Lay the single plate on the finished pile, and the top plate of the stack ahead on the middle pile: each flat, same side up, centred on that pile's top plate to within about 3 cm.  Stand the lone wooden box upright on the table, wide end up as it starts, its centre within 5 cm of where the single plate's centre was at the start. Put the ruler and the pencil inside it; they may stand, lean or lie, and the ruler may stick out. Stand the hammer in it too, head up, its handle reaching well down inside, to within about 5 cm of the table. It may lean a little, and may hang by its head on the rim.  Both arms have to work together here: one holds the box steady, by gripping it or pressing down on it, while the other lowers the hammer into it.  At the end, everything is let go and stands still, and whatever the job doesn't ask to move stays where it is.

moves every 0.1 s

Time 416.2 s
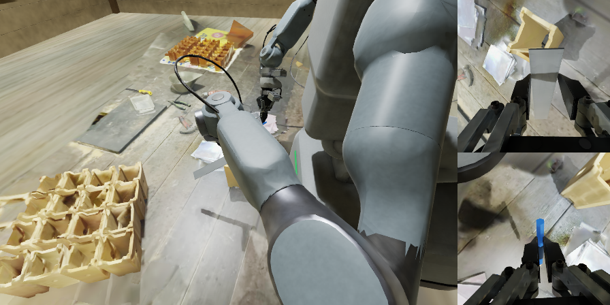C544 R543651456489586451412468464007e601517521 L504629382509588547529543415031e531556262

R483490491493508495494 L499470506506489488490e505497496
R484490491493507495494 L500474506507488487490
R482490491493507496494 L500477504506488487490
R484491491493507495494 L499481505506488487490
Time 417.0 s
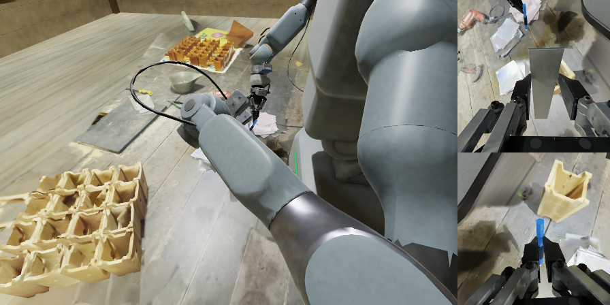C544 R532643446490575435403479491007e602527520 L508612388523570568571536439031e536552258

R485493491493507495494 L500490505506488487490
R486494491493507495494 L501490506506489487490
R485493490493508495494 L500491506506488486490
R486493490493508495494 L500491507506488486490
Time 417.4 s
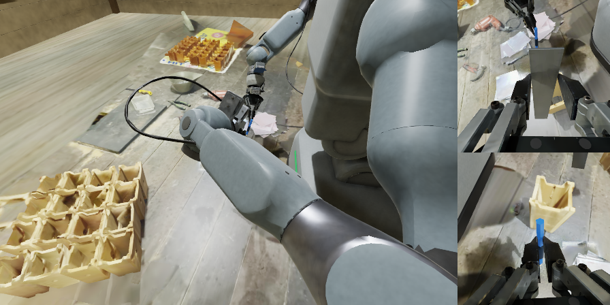C544 R526640442488569428401486504007e602533519 L509608391524558577586524455031e539551256

R485493490493507495494 L501493507506488486490
R487494491493507495494e503517495 L501496507505489488490
R488495493494506497494 L500500506504491490490
R492497495496505497494 L500500506504493492490e508507501
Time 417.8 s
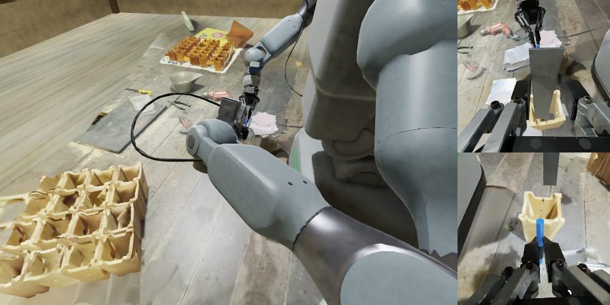C544 R522637438485562423401493514007e603538518 L511606394522549585594512469031e543551255

R495498498498503498494 L498500503502496495490e506507501
R496498497498502499494 L498501504502497496490
R495498496497502498494 L498502505502496496490
R494497496497503498494 L499503506503495495490
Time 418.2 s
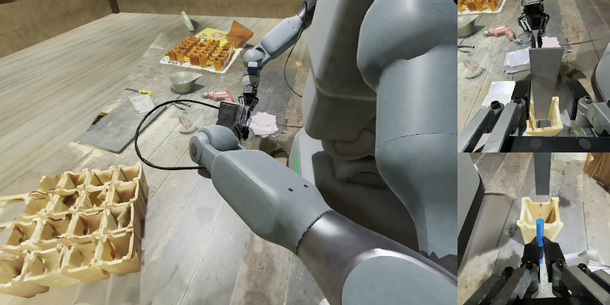C544 R520636436484560421402497517007e603540517 L511606395520545587596507474031e544553256

R493497497497503498494 L500504506503495494490
R494497496497503498494 L500504506503495494490
R495499498498502499494 L499503504501497496490
R498500500 L499502501
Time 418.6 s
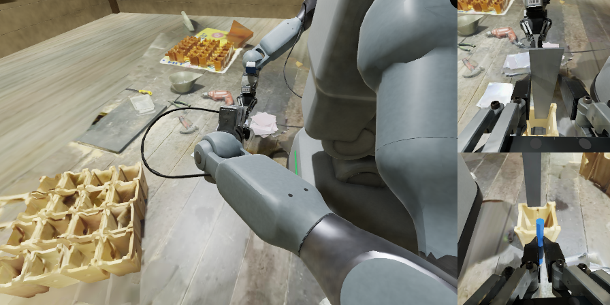C544 R518635435483558420402500520007e603542517 L511608397519541589598501479031e546555256

hold
L498500500
L498500500
L498499500
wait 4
L499515500
L499530499
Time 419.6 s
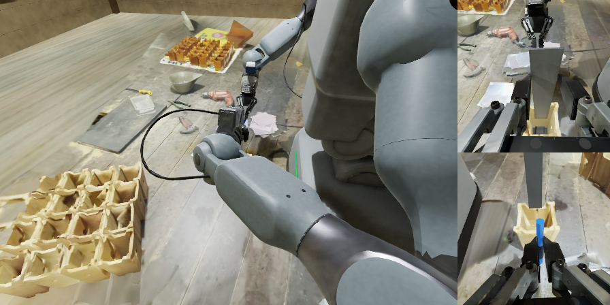C544 R518635435483558420402500521007e603542517 L511611397519541589598502479031e545557257

L501534498
L501534497
L500536498
L501534497
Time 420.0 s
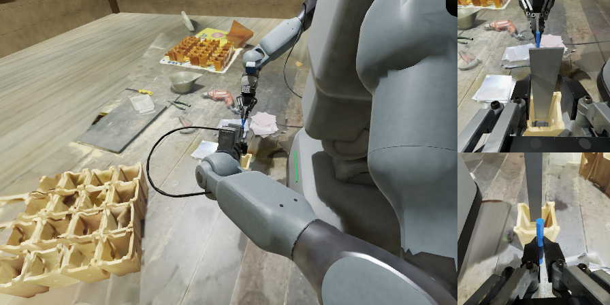C544 R518635435483558420402500521007e603542517 L510624397519541589598501479031e546562260

L501534497
L500537498
L501534498
L501534497e507517511
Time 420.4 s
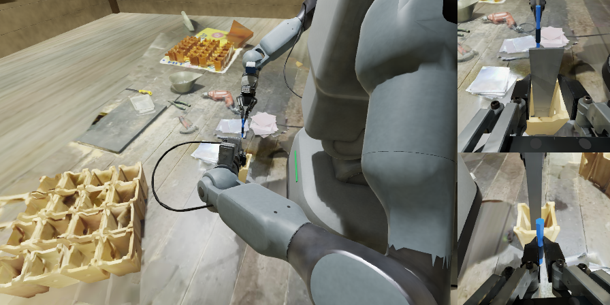C544 R518635435483558420402500521007e603542517 L510636397519541589598501479031e547567264

L501537497e508518513
L500534497
L499528495
L500524494
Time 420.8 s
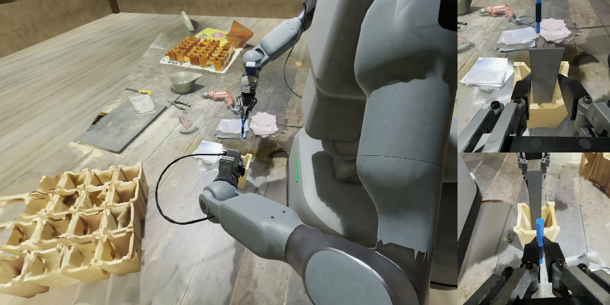C544 R518635435483558420402500521007e603542517 L510649396519541589598501479031e548574268

L501518496
L501512498
R497498489 L502505500
R495497478 L502502499
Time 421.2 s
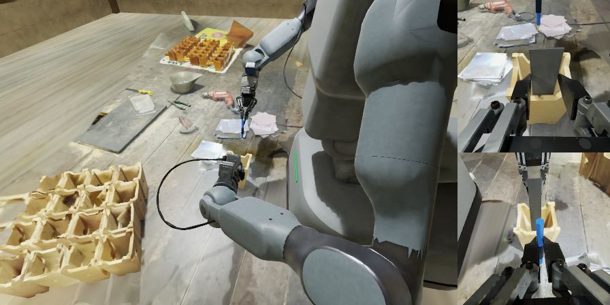C544 R518636433483558420402500521007e602543516 L510652395519541589598501479031e548575270

R494494471 L502501499500500500514
R495495471 L502501499500500500514
R495495473 L498498485500500500529
R495495474 L495494471500500500521
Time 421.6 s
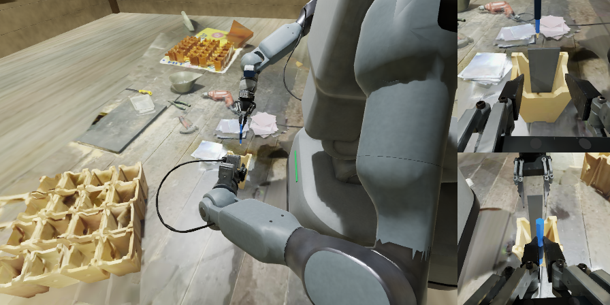C544 R515634422483558420402500521007e601549515 L509651391519541589598500479053e548574269

R496496482 L494496473499500501512
R497496482 L497514487497500501518
R496498480 L500529496496500500516
R497497481 L500529497497499500511
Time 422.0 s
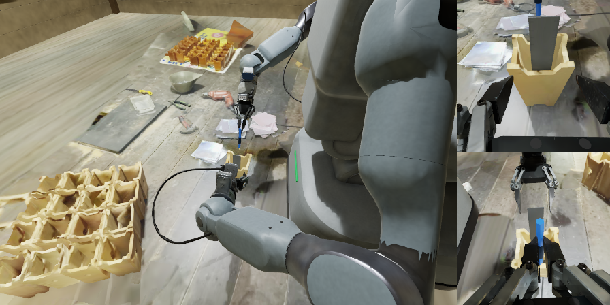C544 R514633414483558420402500521007e600554513 L508657386518544588598501479074e548573268

R496496482 L498529497497499501516
R496497482 L499532498496500501514
R497496482 L500529500497500500509
R498498490 L498516499
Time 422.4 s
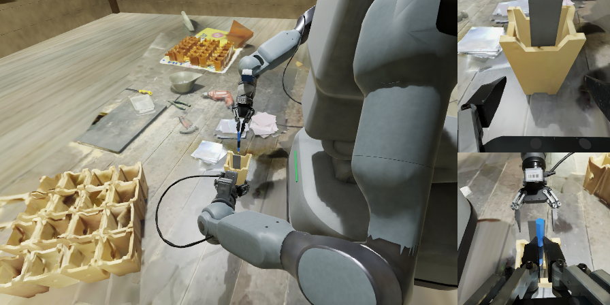C544 R512632408483557420402500521007e599558511 L508668386518548586598501479088e548577272

R498498492 L498514498498500500513
R498499491 L498515499498500501513e503508508
R499498490 L500515501499500501510e504509508
R499499493 L501513499
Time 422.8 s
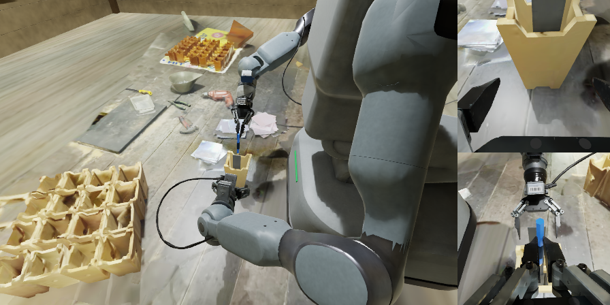C544 R512632405483557420402500521007e598560510 L507673386518549585598501479100e548580275

R499499494 L500511498498499500500
R498499495 L500510499
R499499495 L502508500
R499499495e501506496 L502508500
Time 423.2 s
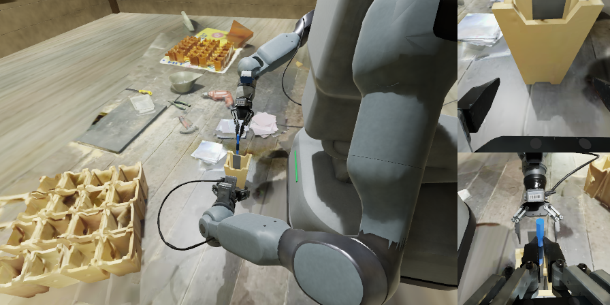C544 R511631403483558420402500521007e598561509 L507677386517551584598501480100e548581276

R499499495e501506496 L500509499
R499499497 L500506500499500500500
L500503499
hold
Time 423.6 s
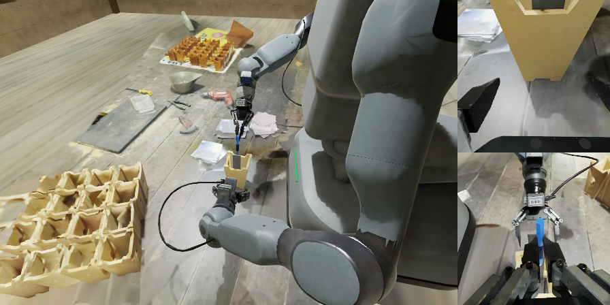C544 R511631402483557420402500521007e598562508 L507678385517551584598500480100e548582277

hold
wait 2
R500515498
R500530498
R501536498
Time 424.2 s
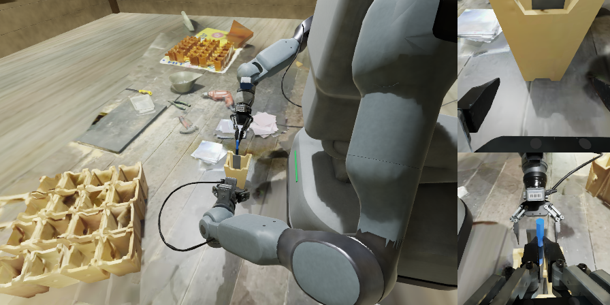C544 R511638401483557420402499520007e597566506 L507678385517552584598501480100e548582277

R501537500
R500538499
R500536499
R500536499
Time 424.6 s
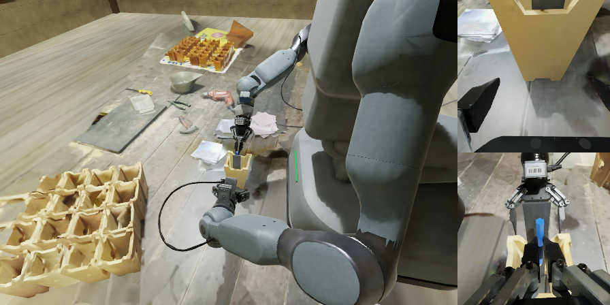C544 R511652400483557420402499520007e596573501 L507678385517552584598501480100e548582277

R500538500
R501537500
R500530500
R500524500
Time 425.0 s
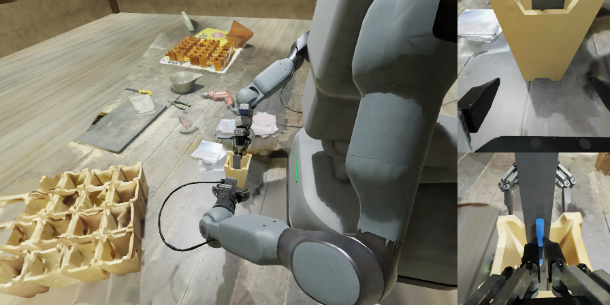C544 R511663399483557420402500520007e594578497 L507678385517552584598501480100e548582277

R499516500
R500511501
R500505501
R501502501
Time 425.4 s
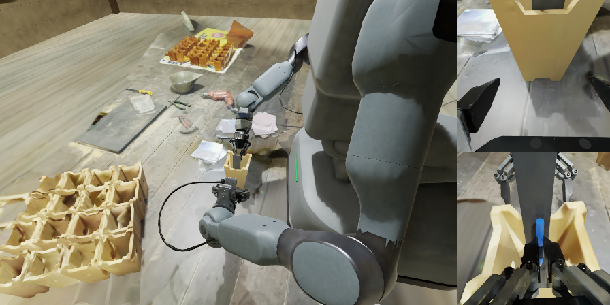C544 R511668400483558420402500521007e593580495 L507678385517552584598501480100e548582277

R501501500500500500514
R501501500500500500511
R501501500500500500508
hold
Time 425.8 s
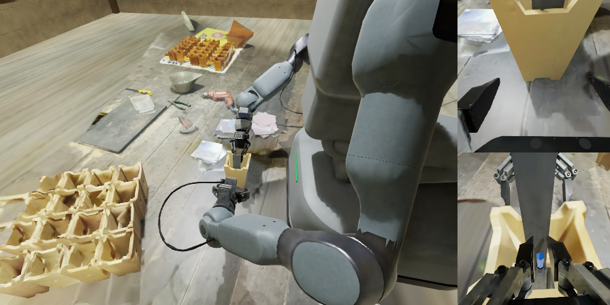C544 R511668400483558420402500521017e593580495 L507678385517552584598501480100e548582277

hold
hold
hold
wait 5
R502487508
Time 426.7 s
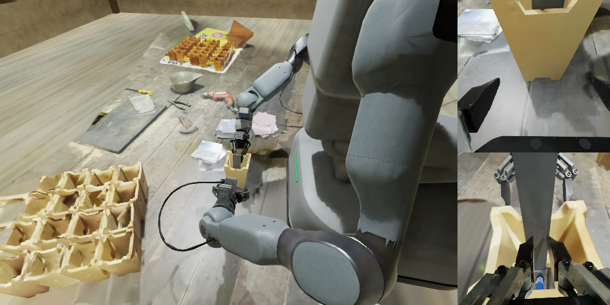C544 R511667400483558420402500521017e594579496 L507678385517552584598501480100e548582277

R503474515
R502466518e513481516
R501476509e510489508
R499479512502499500506 L501502504
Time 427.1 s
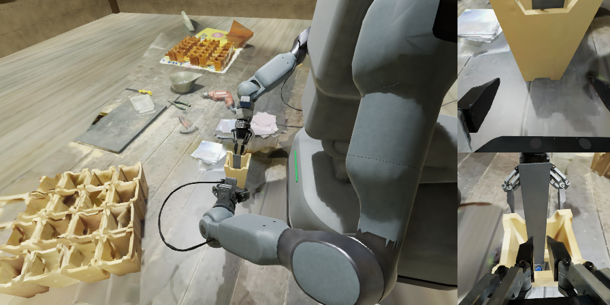C544 R512658406483558420402500520018e597573501 L507679386517552584598501480100e548582277

R497477520504498499506 L501504508
R492472527505497500505 L502506511
R494481515503498501500 L500505505
R490489518505497501508 L501505505
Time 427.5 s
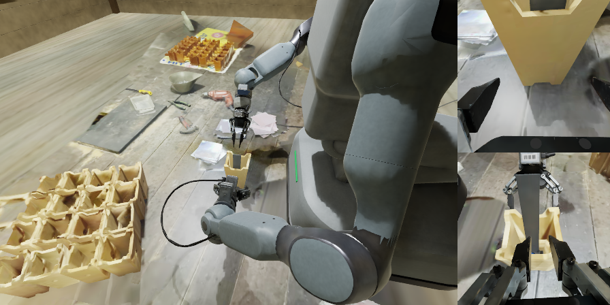C544 R511650414486563423402499518023e596567506 L508680389517551584598501479100e548583279

R487493526509495500507 L501506507
R480492534511494500505 L502506510
R479498531512494500506 L501507510
R478504531513494501506 L501508510
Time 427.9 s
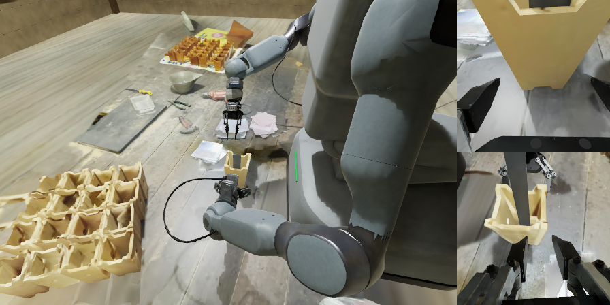C544 R505650427493575434400498508032e589564508 L509682393517551584598501480100e548586282

R480505526510495501500 L501507510
R479507525510495501506 L501507509
R479510526512494501505 L500507509
R479509524511494501500 L501507508
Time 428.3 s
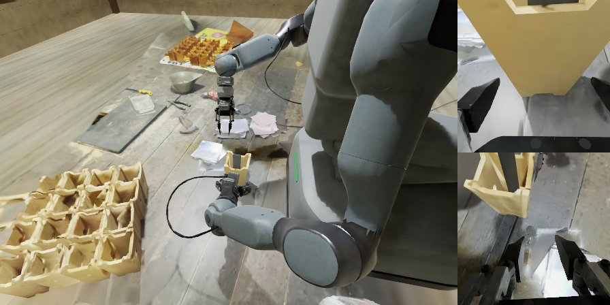C544 R497653438497585447400496498039e580565508 L510685397517551584598501479100e548588285

R479509524511494501505 L501507508
R478511526511494501505 L501507509
R479509524510495501500 L501506509
R480510525511495501500 L501507508
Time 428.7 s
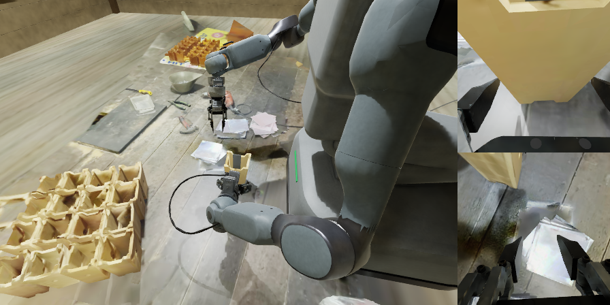C544 R490658448500592460401496490043e572566506 L511686400517551584598501479100e547589288

R479511525512494502500 L501508508
R479509523510494502500 L501507509
R480509524510494502505e478493499 L500506508
R479511527511494503505e479492499 L500505506
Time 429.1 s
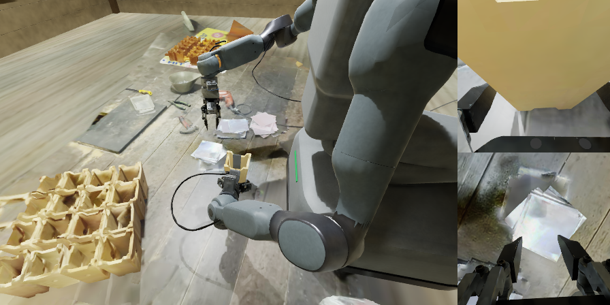C544 R481663460500597477402495479046e563565504 L511689404517551584598501480100e547591291

R480510525511495503500 L500505505
R480510524511495503500 L500503503500500500490
R479511525511494504500 L500501502500500500490
R480510523510495504500 L499501501500500500492
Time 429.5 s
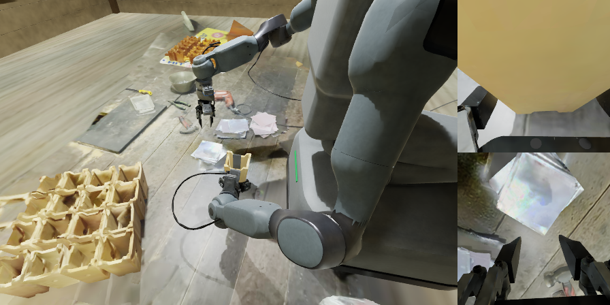C544 R473667471495600494405494470048e557564502 L512690405517551584598501480092e547592292

R481510523510495504500 L499501501500500500460
R479510525511494505500 L499501500500500500460
R481510523510494504500 L500501500500500500460
R482510523509494504500 L500501500500500500460
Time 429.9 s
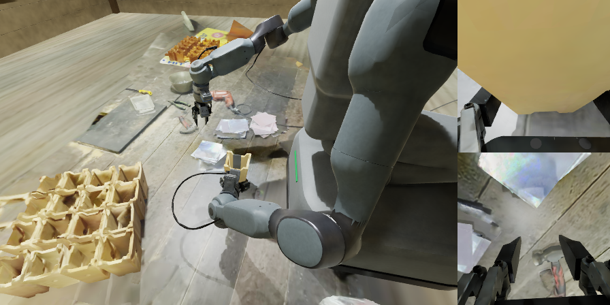C544 R466671480490599507408493462048e553565501 L511690405517551584598501480085e547592292

R479511525510494505500 L500501500500500500460
R481510525510495504500
R481512522509496503500 L500502500
R479514524509495504500 L500503500
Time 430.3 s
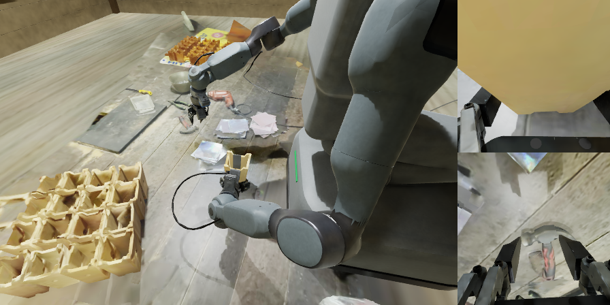C544 R456677491481596521412493452048e549566497 L511690405517551584598501479085e547592293

R481514524509495504500 L500504500
R489509517506498502500 L500504499
R489509512503499502500 L500504498
R487509511503499502500 L500504498
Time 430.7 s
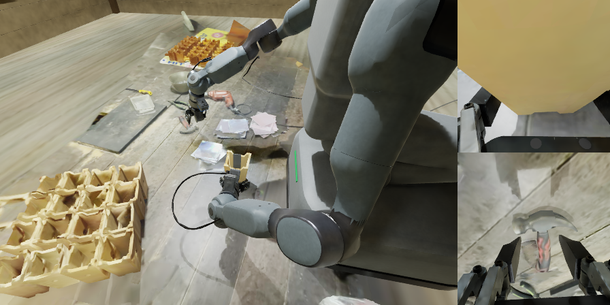C544 R451681498476593528415494448048e545567494 L511690406517551585598501479085e547592293

R490509512503499501500 L500504498
R491507509502499501500 L500504498
R493505508502499501500 L500504497
R494505506 L500504497
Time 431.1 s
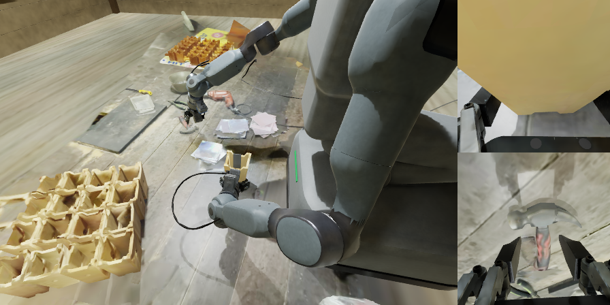C544 R448685502475592530416494446048e543568491 L511690406517551585598501479085e547592293

R494504504501500501500 L500504497
R494503504 L500504497
R495503504501499501500 L500504497
R494502505 L500504497
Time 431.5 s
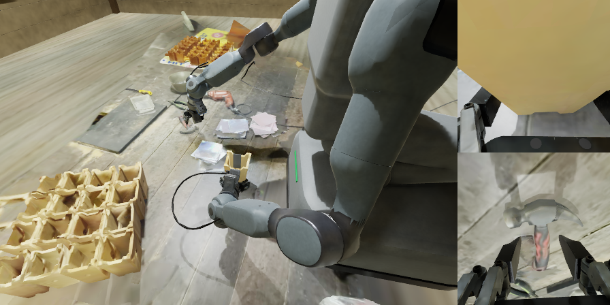C544 R446686504473591531416494446048e541569489 L511690406517551585598501479085e547592293

R496502503501500501500 L500504497
R497500501 L500504497
L500504497
L500504497
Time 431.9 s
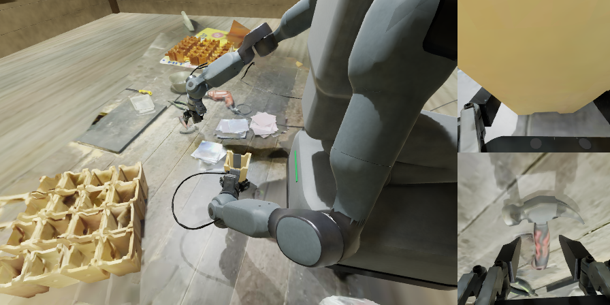C544 R445686504473591532416494446048e541569489 L511690406517551585598501479085e547592293

L500504497
L500504497
L500504497
L500504497
L500504497
L500504497
L500504497
L500504497
L500504497
R498502500 L500504497
R497504502501500501500 L500504497
R497505504 L500504497
R499505505502500500500 L500504497
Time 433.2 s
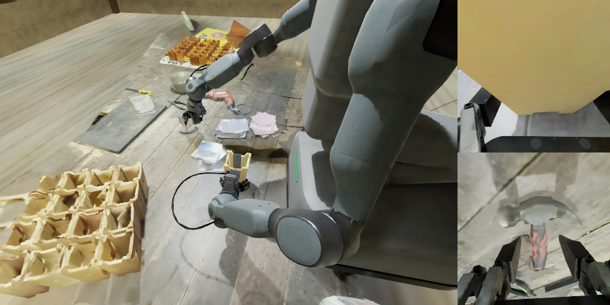C544 R444688504471590532416493445048e540569487 L511690406517551585598501479085e547592293

R498506505 L500504497
R497505504501500501500 L500504497
R497504505 L500504498
R498504506502500501500 L500504497
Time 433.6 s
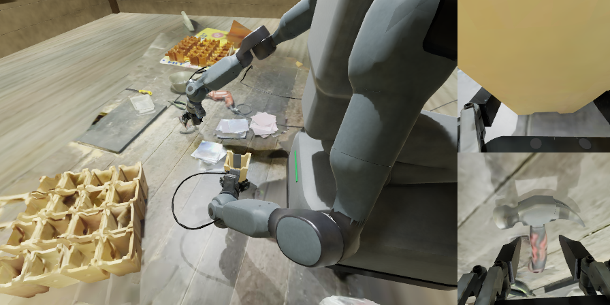C544 R442690505470589534417493445048e538571485 L511690406517551585598501479085e547592293

R498504504 L500504497
R498505504 L500504497
R498506505502501500500 L500504497
R498504506 L500504497
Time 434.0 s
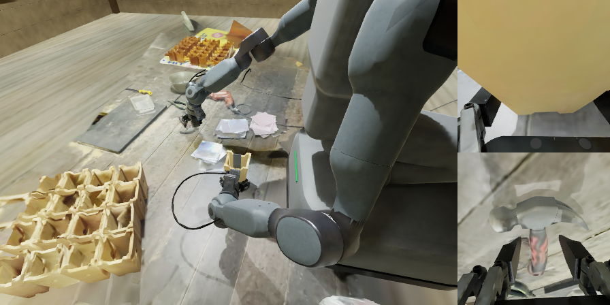C544 R442693506470589535417494445048e537572482 L511690406517551585598501479085e547592293

R496503505501500501495 L500504497
R496503507502500501495 L500504497
R497504505 L500504497
R497504504501500501500 L500504497
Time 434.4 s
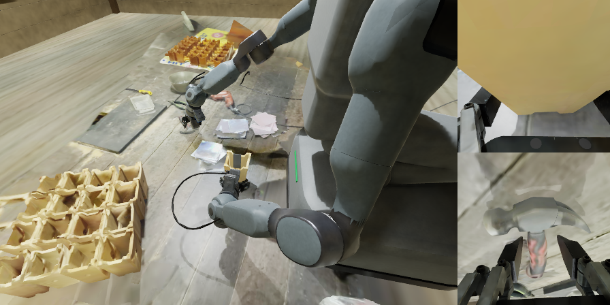C544 R440695507469588537417494444044e535573479 L511690406517551585598501479085e547592293

R496503506 L500504497
R498504507502501501500 L500504497
R497504505 L500504497
R497504505502500501500 L500504497
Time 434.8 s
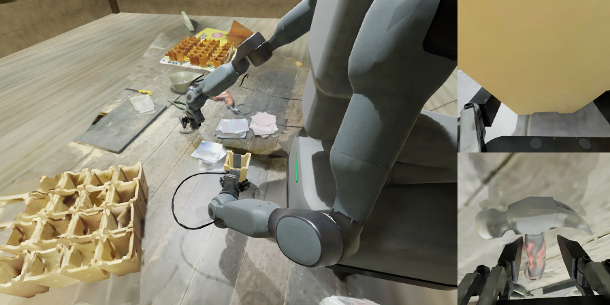C544 R439697508467587538417493444043e533574475 L511690406517551585598501479085e547592293

R498503506 L500504497
R499503505 L500504497
R499503503 L500504497
R499502503 L500504497
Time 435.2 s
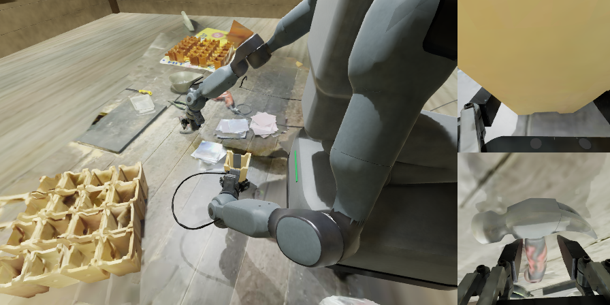C544 R439698508467586539417493444043e531574472 L511690406517551585598501479085e547592293

R500502503 L500504497
R500502503 L500504497
R500502503 L500504497
R500502502 L500504497
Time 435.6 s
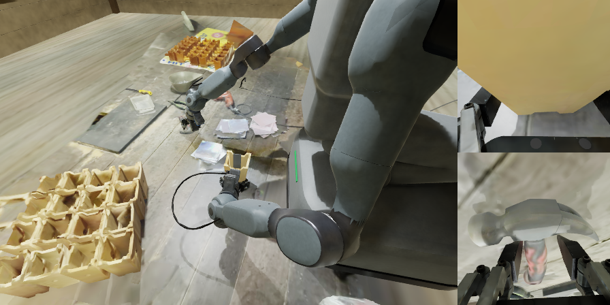C544 R438699509467586539417493444043e530575470 L511690406517551585598501479085e547592293

R500500500 L500504497
R500500500 L500504497
L500504497
R500499501 L500504497
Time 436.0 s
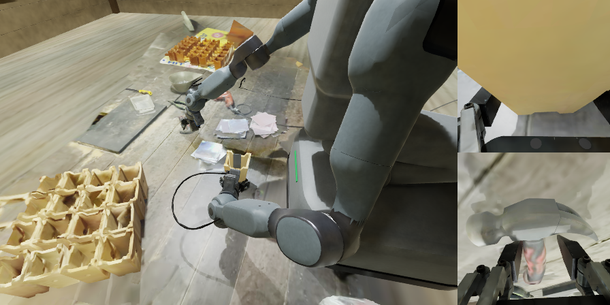C544 R438699509467586539417494444043e530575469 L511690406517551585598501479085e547592293

L500504497
L500504497
R501500502 L500504497
R501500502 L500504497
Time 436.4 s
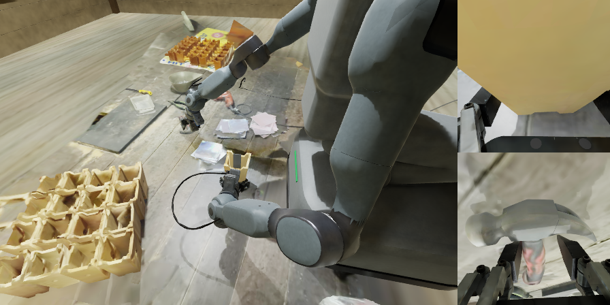C544 R438699509467586539417494444043e530575470 L511690406517551585598501479085e547592293

R503499504500500500490 L500504498
R506499505500500500490 L500504497
R505500504501501499487 L500504497
R501501500500500500492 L500504497
